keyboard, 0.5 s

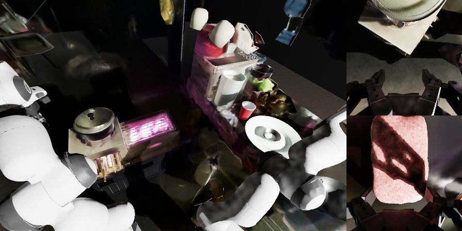R 870 681 447, 3 98 17, 99 0 -15, 85. L -623 604 509, 0 100 0, 84 0 -55, 64. Camera 1114, 2 71 71, 100 -3 0

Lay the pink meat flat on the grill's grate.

R> a1 w1 x52 L> x1
